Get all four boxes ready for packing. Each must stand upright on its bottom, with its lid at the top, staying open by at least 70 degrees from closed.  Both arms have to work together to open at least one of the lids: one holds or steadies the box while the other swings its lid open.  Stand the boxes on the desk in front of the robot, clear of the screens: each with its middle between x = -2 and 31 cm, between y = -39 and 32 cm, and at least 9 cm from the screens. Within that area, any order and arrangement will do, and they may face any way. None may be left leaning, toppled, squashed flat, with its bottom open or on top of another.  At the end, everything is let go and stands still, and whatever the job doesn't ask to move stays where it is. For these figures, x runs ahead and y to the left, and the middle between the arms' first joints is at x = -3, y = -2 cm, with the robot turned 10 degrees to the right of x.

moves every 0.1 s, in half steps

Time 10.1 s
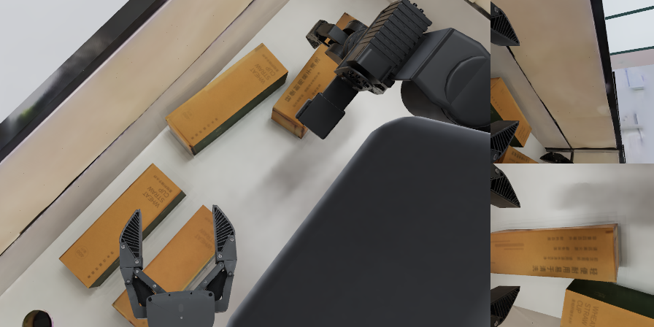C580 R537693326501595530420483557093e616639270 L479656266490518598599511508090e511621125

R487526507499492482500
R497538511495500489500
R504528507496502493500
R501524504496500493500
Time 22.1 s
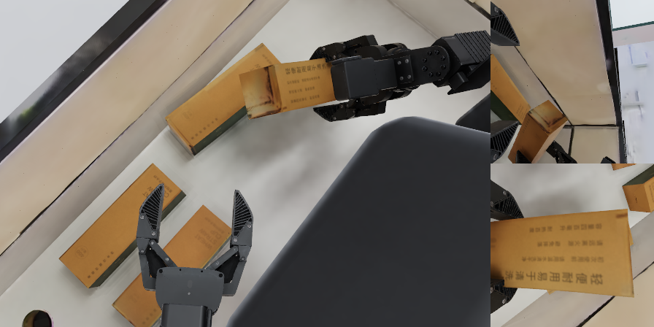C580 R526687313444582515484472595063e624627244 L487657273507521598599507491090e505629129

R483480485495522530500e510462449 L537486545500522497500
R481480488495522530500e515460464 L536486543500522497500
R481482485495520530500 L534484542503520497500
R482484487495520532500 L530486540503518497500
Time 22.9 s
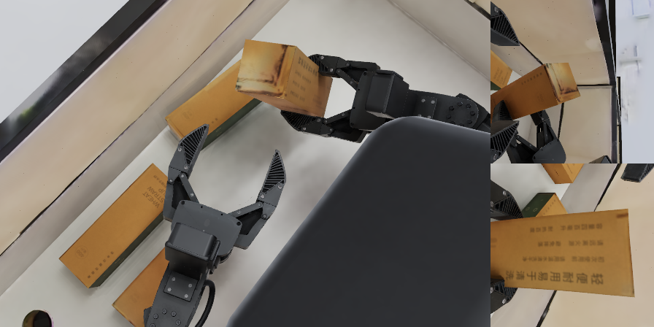C580 R515676309419548532525480595063e624616229 L501654288534521592593502464090e495644145

R481490485492520532500e503492497 L520494530500514497500
R482492487492520532500e512498513 L518498527500514497500
R479494484494516531500 L516496526501512499500
R481496488494518531500 L516498523499510499500
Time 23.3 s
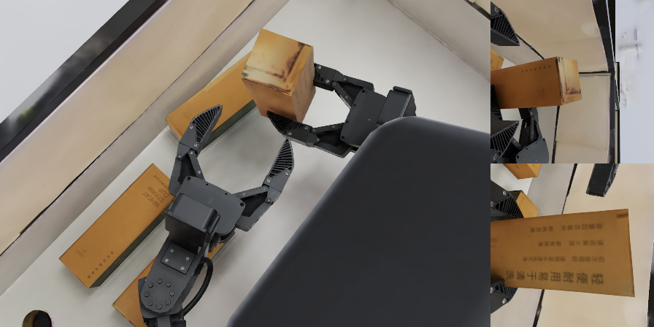C580 R511673307414530542542493590063e624616229 L505654293543521588590500456090e492648152

R479494495495520532500e490526512 L515496522500510497500
R487500495495512518500e515518536 L513498526501506499500
R492504491 L511504526
R497500497 L512502522
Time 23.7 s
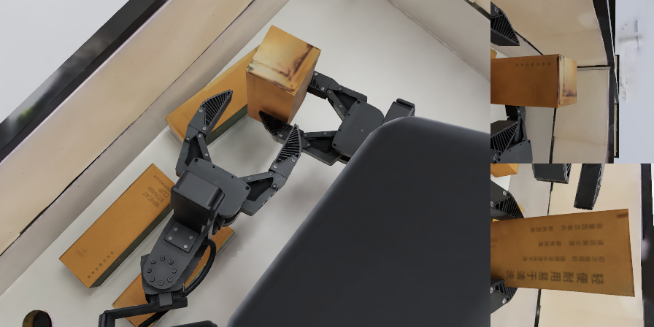C580 R509673307415522548549500587063e624619232 L508654296547521586588500452090e490650157

Re524502540 L508502517
Re531500553 L507502516
R496500493 L507502516
L507502516
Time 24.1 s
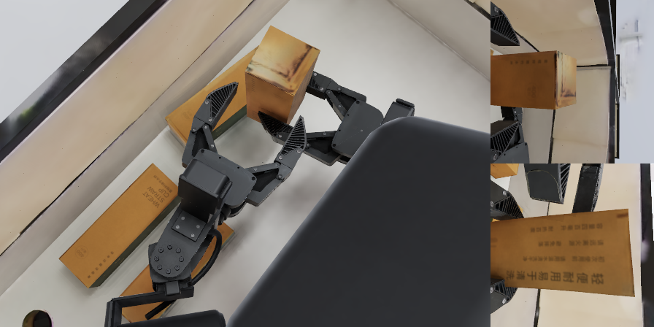C580 R508673306415521548549500587063e627619238 L510654300547521586588500452090e491651160

Re525500553 L507502516
Re531500567 L503502511
R497500494 L500500506e487500504
Le487500501
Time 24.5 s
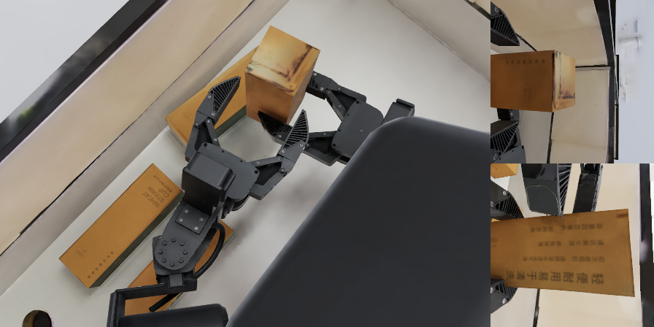C580 R508673306415521548549500587063e630618243 L510655301546520586588500453090e490652162

hold
hold
hold
hold
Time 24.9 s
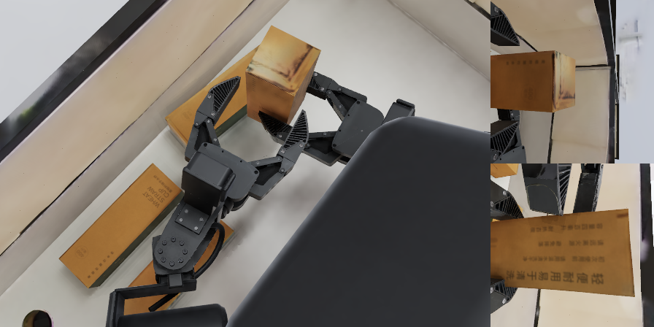C580 R509673306415521548549500587063e631618244 L510655301547520586588500452090e490652162

hold
hold
hold
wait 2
L504500507501500499494
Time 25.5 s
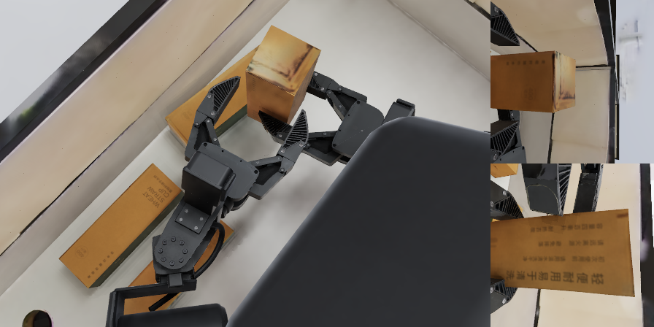C580 R509673306415521548549500587063e631618245 L510655302546521586588500453090e489652162

L507500513504502499494
L507496516504502499489
L507498516504502499489
L508496514504502499489
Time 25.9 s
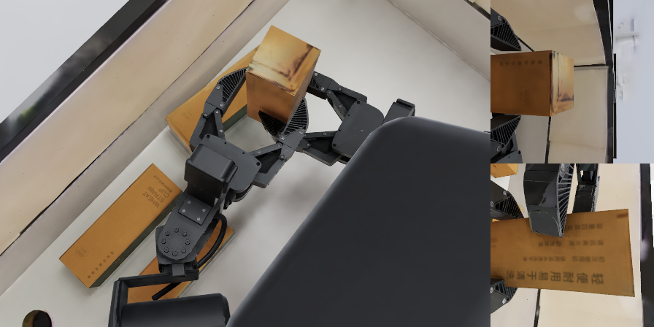C580 R509673306415521548549500587063e631618245 L511655304547518586588500452079e490652164

L507498513503502497489e487502510
L507496510503502497489e483500508
L503500506503500500489
L501498501501500501489
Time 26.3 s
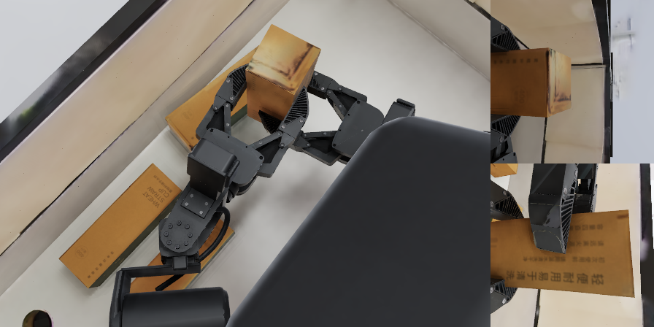C580 R509673306415521548549500587063e631618245 L512655306548516586587500451066e488653166

L500500500500500500493
L500500500500500500494
L500500500500500500494
L500500500500500500504
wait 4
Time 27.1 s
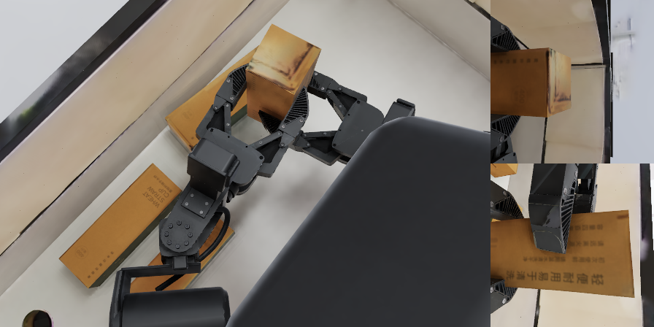C580 R509673306415521548549500587063e631618245 L512655306548516586587500451066e488653166

R500502500500500500527 L500500500500500500490
R500502500500500500527
R500500503500500500520
R499500501500500500507
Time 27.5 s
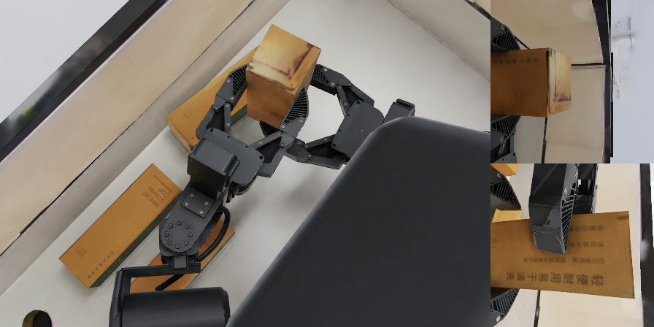C580 R509673306415521548549500587088e631618245 L512655306548516586587500451066e488653166

hold
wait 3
R511498495
R522496488
R533494482
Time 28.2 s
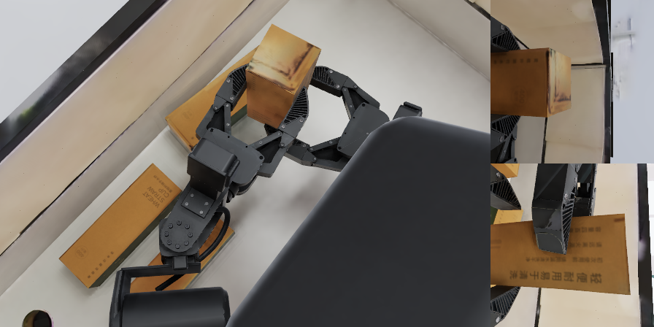C580 R510672305415521548549500587089e632617244 L512655306548516586587500451066e488653166

R536494483e525466518
R532496484e523470522
R523496481 Le484498498
R522498485 Le482498498
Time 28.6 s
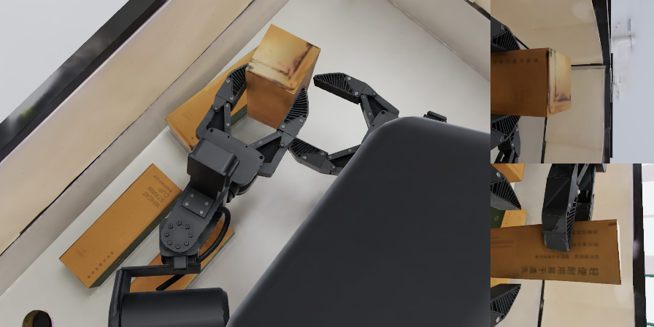C580 R517670302415521548549500587089e636610247 L512655306548516586587500451066e487653166

R517500489
R516500493
R516498493
R516498493
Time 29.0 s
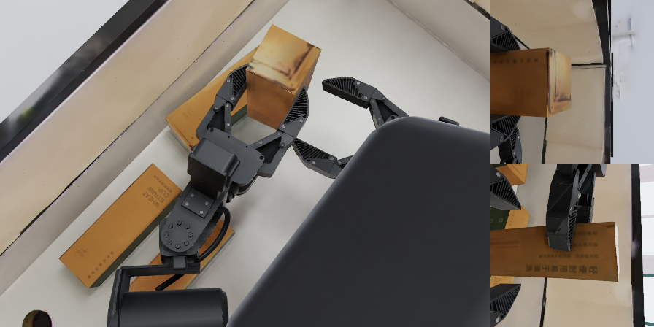C580 R519670300415521548549500587089e637608246 L512655306548516586587500451066e486653166

R514500492
R510500496
R504502499
hold
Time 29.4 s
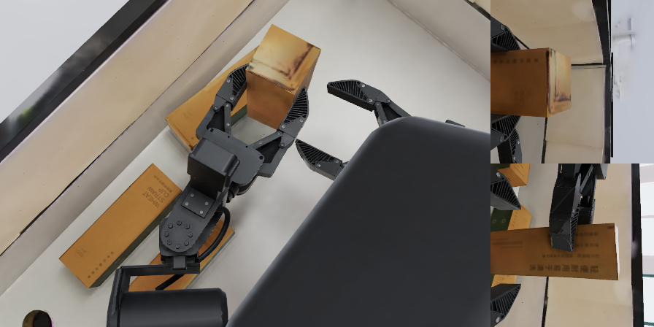C580 R521670299415521548549500587089e637606246 L512655306548516586587500451066e486653166

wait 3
L494498497e500500497
L485498490500502500490e503498494
L469496479501504501490e506498489
L453496470500506503490e507496485
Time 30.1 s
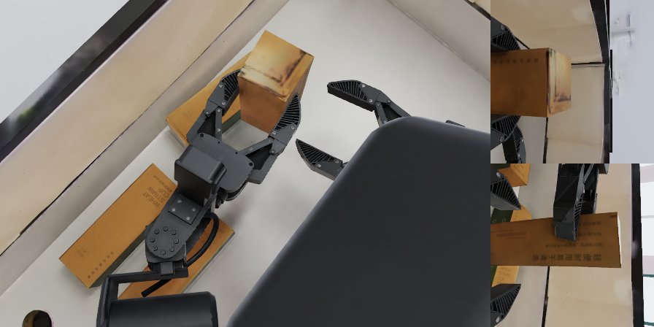C580 R521670299415521548549500587089e637606246 L509654303551516584586500448066e486652164

L442498459498508504490e509496480
L432500449498508504490e513494476
L430504437496508504490e515492472
L430508426494508506490e516490471
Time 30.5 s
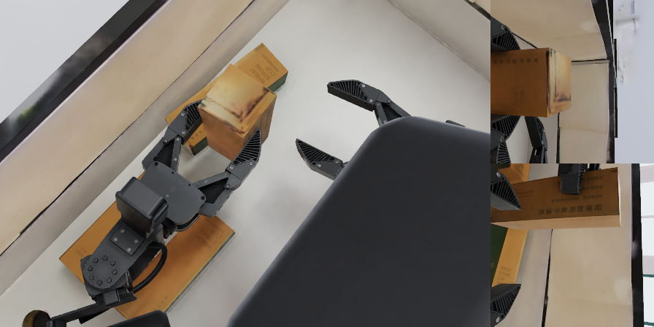C580 R521670299415521548549500587089e637606246 L497655291558520579581501441066e488651159

L433508418493508507490e516490468
L437512411491510508490e515488469
L446510411491510508490e515488472
L453512415490508507490e513488473
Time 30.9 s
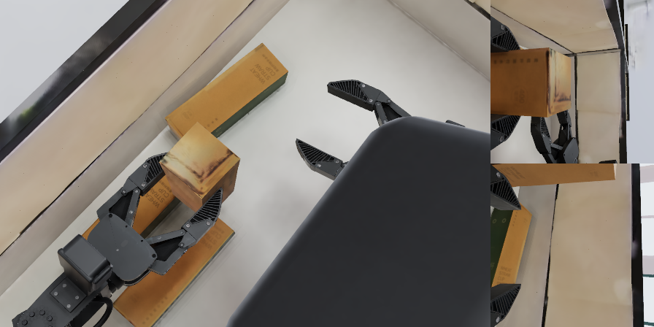C580 R521670299415521548549500587089e637606246 L486656273564527572575501434066e491649154

L462510425489506505490e512490478
L472508444491504505490e509492483
L482504467494502503490e507494490
L492502486e506498494
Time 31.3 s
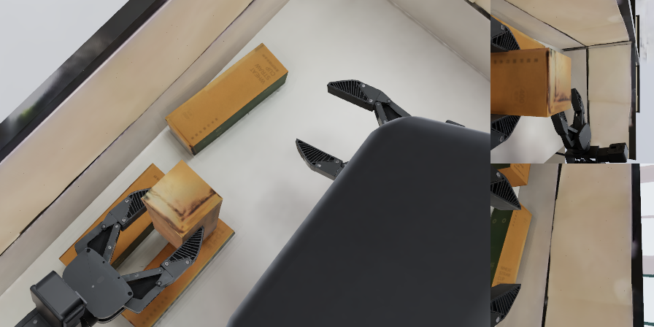C580 R521670299415521548549500587089e637606246 L482658263565532568572500431066e492647151

L499500496
hold
hold
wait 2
R496498498501498501500e499504501
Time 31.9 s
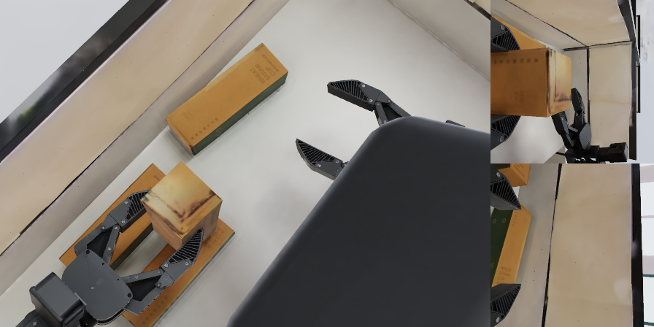C580 R521670299415521548549500587089e637607246 L482658262565533568572500431066e492647151

R482498498501494501500e497510503
R465496495500486503500e494520506
R446490493500478503500e491528511
R435486493501474504500e488536514
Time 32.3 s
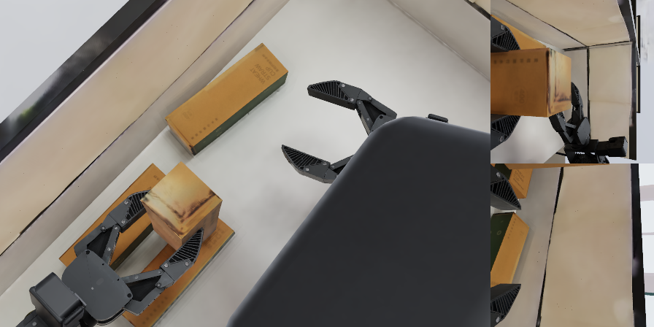C580 R513670297409520536537501593089e636611248 L482658262565533568572500431066e492647151

R427478487503468506500e484542518
R423474482503464506500e481546524
R421466478501460507500e478550526
R426460471500458506500e475552529
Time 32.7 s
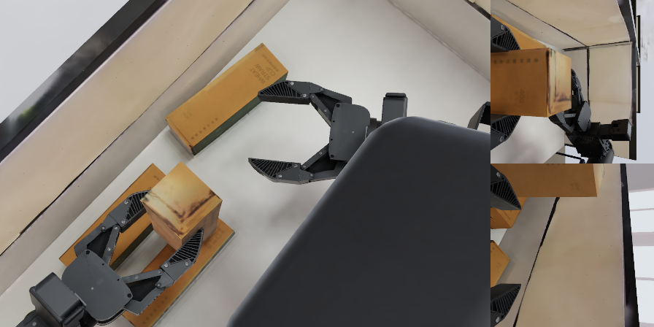C580 R498666291402518509509502600089e632620252 L482658262565533568572500431066e492647151

R433454467501456504500e472550532
R442448462503454506500e469550535
R454446461503454506500e466550537
R466444458503456506500e465546536
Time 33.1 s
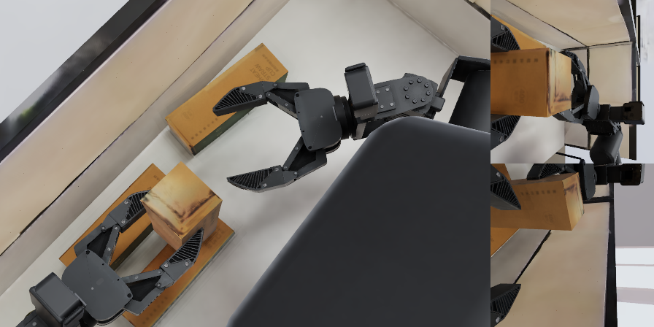C580 R488657281405516475475502597089e626630259 L482658262565533568572500431066e492647151

R479442457501456504500e465542536
R490444457503458503500e465538536
R498448463503462503500e468532536
R507452466501464501500e469528532
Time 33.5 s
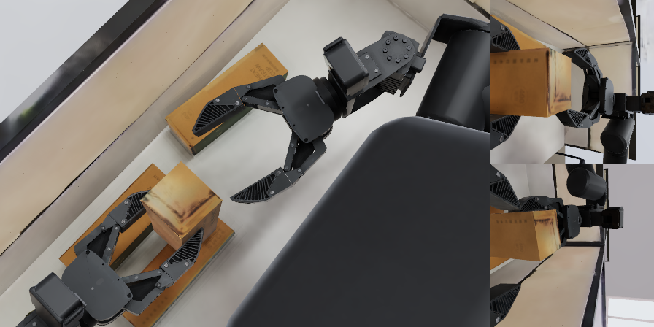C580 R487648272417515447446501584089e619637266 L482658262565533568572500431066e492647151

R511458471501470501500e472524529
R510462479503476503500e478518523
R510474482501482501500e484512518
R506482492501490501500e490508510
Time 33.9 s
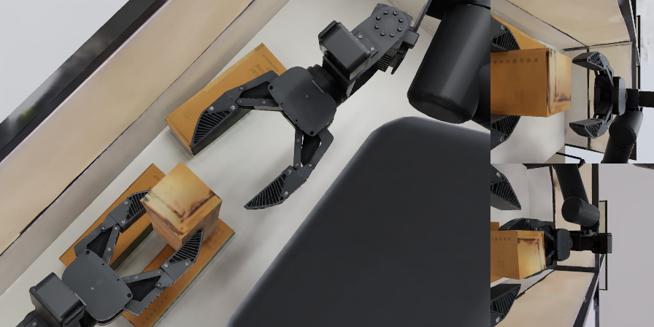C580 R489642267426516434434500575089e615640270 L482658262565533568572500431066e492647151

R503492494e496504504
R500496497
hold
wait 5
R473480487504492493500
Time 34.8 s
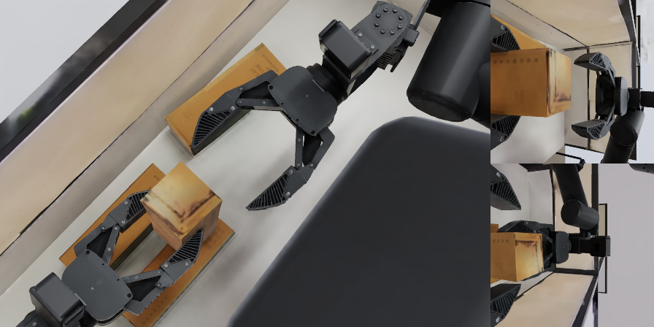C580 R489641266428517433432501574089e614641272 L482658262565533568572500431066e492647151

R446464474510484488500
R455466476511488497500
R478486485506494503500
R490506490
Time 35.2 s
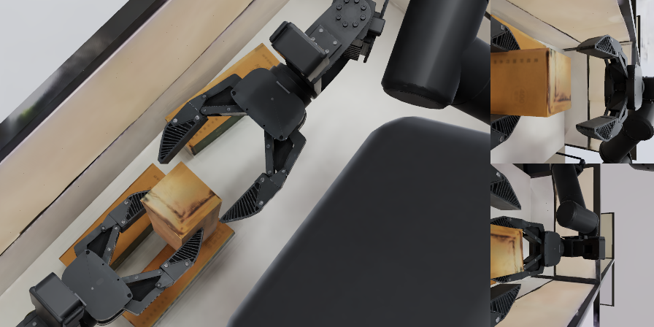C580 R482637262433522429427500569089e605645282 L482658262565533568572500431066e492647151

R489510494
R489508491
R492506494
R496504498
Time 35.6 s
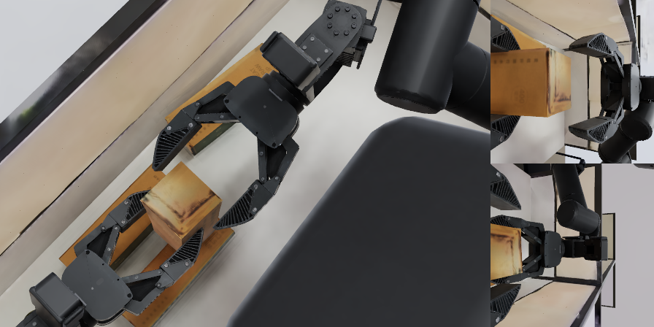C580 R480638261433522429427500568089e604646282 L482658262565533568572500431066e492647151

R496502501
R497502503
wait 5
R493504493500502500495
R489510486501502499495
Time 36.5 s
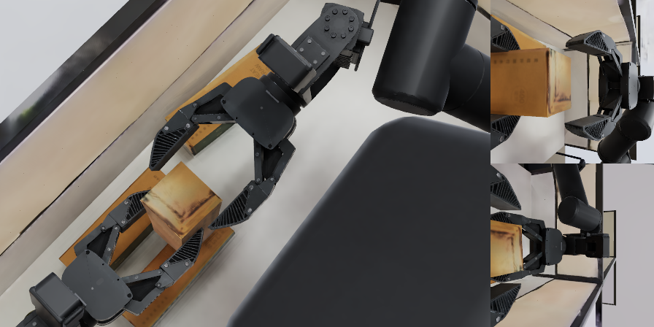C580 R479639260432523430428500570087e604646282 L482658262565533568572500431066e492647151

R489512477499500499490
R488510478499500499490
R492506486500500500490
R497502494500498500490
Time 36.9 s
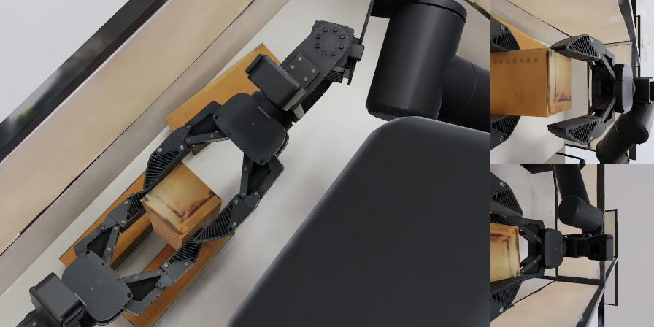C580 R477641257432523430428500570075e603646281 L482658262565533568572500431066e492647151

R499500499500498500490
R501500499500500500490
R503500497500500500490
R501500499500500500490
